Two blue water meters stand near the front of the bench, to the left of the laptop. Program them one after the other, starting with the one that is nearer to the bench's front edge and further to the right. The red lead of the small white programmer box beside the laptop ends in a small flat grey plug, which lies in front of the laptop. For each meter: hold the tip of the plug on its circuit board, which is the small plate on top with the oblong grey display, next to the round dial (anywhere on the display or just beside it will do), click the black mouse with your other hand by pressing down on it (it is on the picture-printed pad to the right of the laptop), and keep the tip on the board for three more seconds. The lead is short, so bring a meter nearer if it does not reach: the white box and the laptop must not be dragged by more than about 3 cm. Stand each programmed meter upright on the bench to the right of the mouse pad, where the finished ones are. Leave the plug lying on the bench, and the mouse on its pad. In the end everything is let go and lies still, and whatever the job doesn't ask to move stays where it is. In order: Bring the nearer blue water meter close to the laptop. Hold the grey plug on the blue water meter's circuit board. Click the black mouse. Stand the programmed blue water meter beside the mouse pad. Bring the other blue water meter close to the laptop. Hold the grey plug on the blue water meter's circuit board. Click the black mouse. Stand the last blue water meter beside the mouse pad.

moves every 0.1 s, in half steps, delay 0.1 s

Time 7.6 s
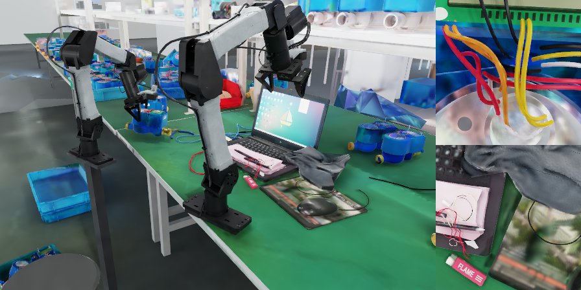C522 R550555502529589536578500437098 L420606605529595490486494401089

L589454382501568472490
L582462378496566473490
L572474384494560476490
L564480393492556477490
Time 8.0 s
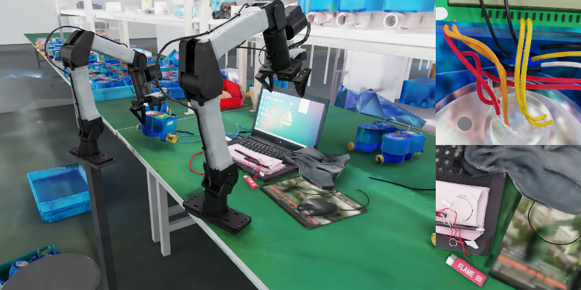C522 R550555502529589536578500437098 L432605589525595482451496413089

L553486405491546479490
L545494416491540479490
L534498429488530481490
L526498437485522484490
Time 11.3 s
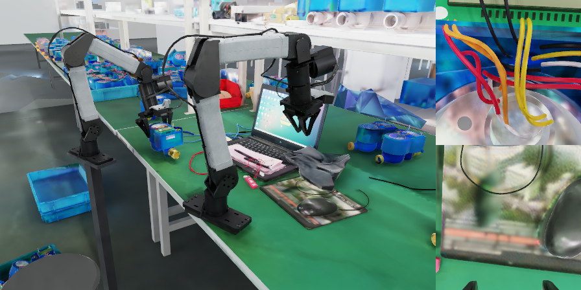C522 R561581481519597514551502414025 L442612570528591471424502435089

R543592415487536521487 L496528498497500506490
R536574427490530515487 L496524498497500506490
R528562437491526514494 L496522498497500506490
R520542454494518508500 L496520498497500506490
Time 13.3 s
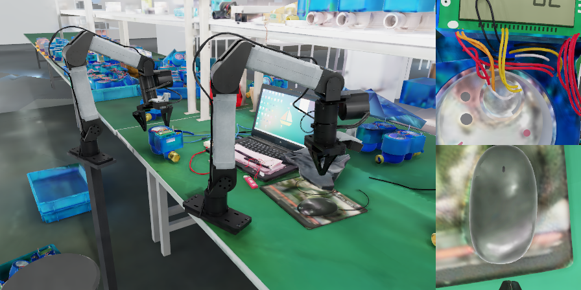C522 R570601463506600502527500404000 L440603570523591466424495435098

L560428482520514501500
L584452467521514508484
L599476459522512512484
L609504452525512515472
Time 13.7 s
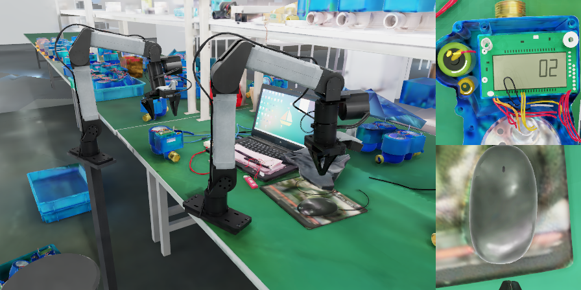C522 R570601463506600502527500404000 L451592564519593470417499444086

L613522451528510515479
L612548452529510513471
L610564456531512512480
L600578463531512512480
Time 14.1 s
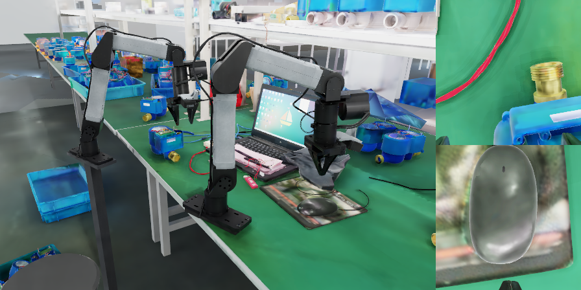C522 R570601463506600502527500404000 L471596552509597477411498454048

L596582467530512508489
L580574477527508505492
L570564481524508502500
L553542491518504499500
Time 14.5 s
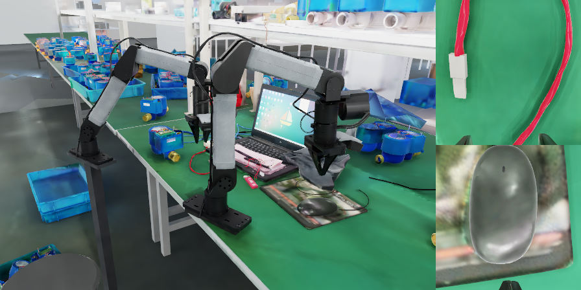C522 R570601463506600502527500404000 L486611543501599487408496462030

L538530497516502499500
L524514505513500499500
L515506507510500499500
L508502509510500499500
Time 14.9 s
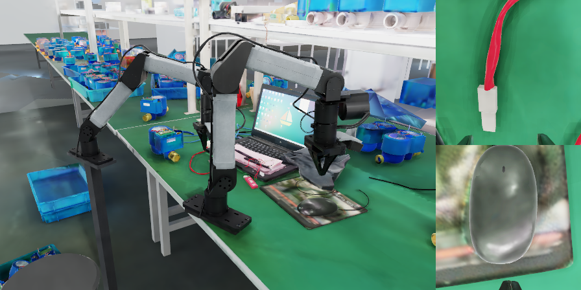C522 R570601463506600502527500404000 L491615541501600491407498464030

L505502509507498499500
L504504507507498499500
L504504507508498500500
L503504506507500502500
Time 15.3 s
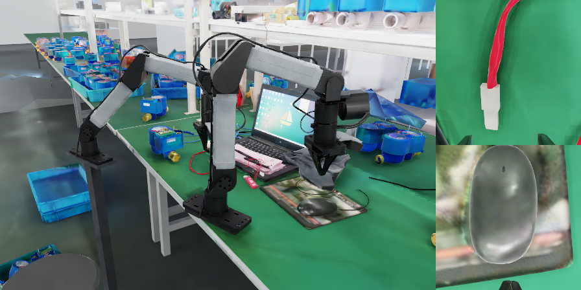C522 R570601463506600502527500404000 L492615542501600492407498463030

L504504504
hold
hold
hold
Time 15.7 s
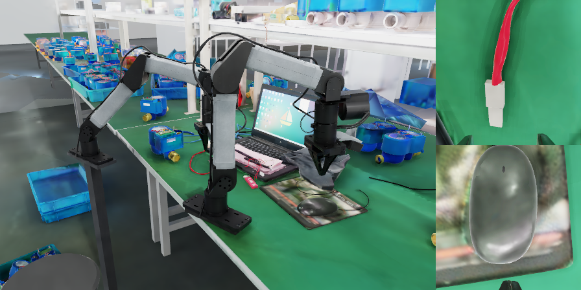C522 R570601463506600502527500404000 L492616542501600495407499463030

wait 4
L500506500
L500512500503500500500
L500514500
L499518501504502502500
L500524503
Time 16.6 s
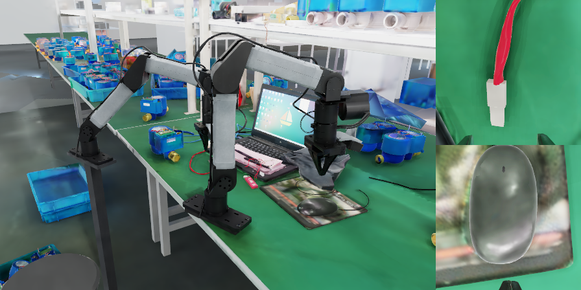C522 R570601463506600502527500404000 L492616543501600496407499464030

L500522503506502503500
L497526503504502504500
L497526503506502503500
L497520503
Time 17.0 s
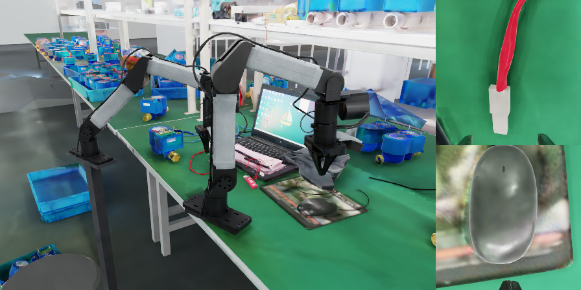C522 R570601463506600502527500404000 L493619543500600497407499464030

L497520503504502502500
L491526503
L490528501503502506500
L487532501503502506500
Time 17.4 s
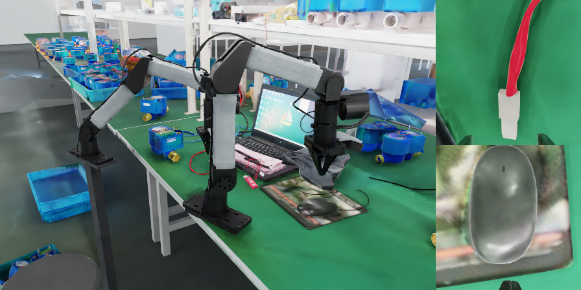C522 R570601463506600502527500404000 L494620543502600499407501464030

L486534502501502507500
L484532501501502507500
L486534502501502507500
L486536502
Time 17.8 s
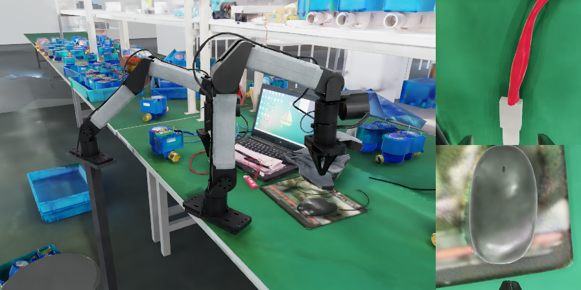C522 R570601463506600502527500404000 L494622543502600499407501464030

L484534501
L483532502500502506500
L483532502
L483530502
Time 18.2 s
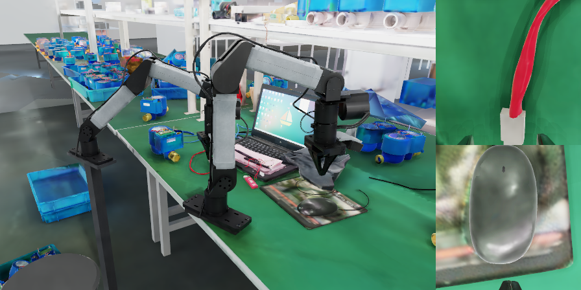C522 R570601463506600502527500404000 L494625543502600499407501464029

L483528502
L484526501
L483528502501502507500
L484528501
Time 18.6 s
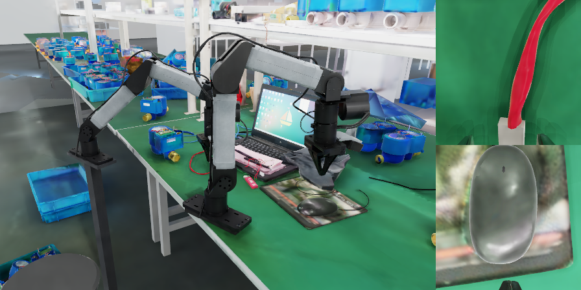C522 R570601463506600502527500404000 L494627543502600499407501464029

L484532501
L486532502
L483532502
L483532502
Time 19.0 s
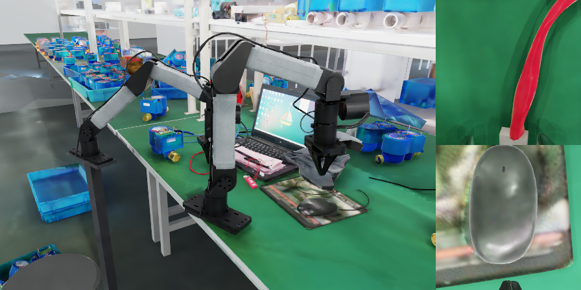C522 R570601463506600502527500404000 L495629543502600499407501464029

L483532502
L483528502
L483524502
L500500500500500500500
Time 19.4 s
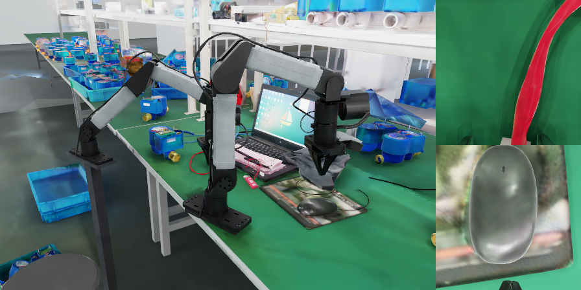C522 R570601463506600502527500404000 L495630543501600499407501464029

hold
L500498500
hold
L500498500500500500471
L500500500500500500471
L503500500500500500489
L501500501500500500489
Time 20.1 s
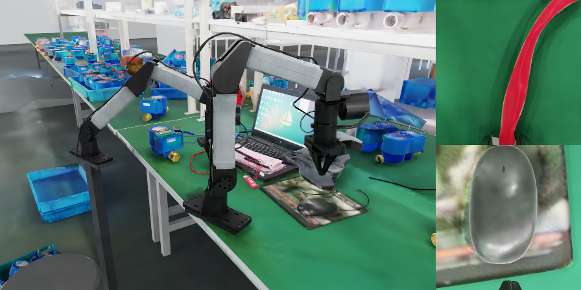C522 R570601463506600502527500404000 L495630543502600499407501464012

L500500500500500500489
R500504500 L500494500
R503506500 L499490501
R501514501500500503500 L500478500
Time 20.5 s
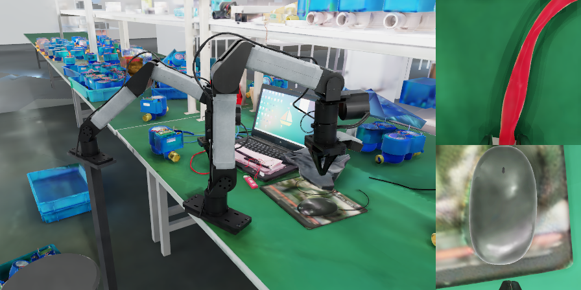C522 R571601463506600502527500404000 L495630543501600499407501464012

R500522503500500506500 L501466499
R501532504498500507500 L499446501496500496490
R501538504498500510500 L497430503494500494490
R498546504497500511500 L484408507492502491490
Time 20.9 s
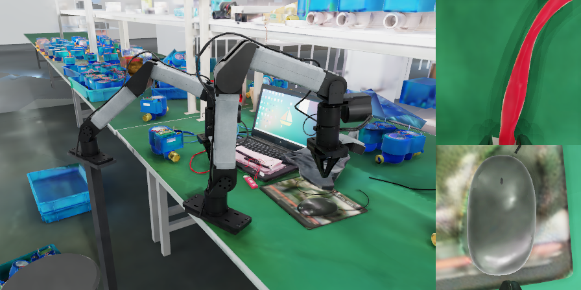C522 R573604463506600502527500404000 L493627543498600499407498464012

R496550507497500511500 L484380507486502486490
R494550508497500511500 L471358513483504483490
R488552508497500514500 L456354520481502483490
R484550507497502514500 L439368525481504485490
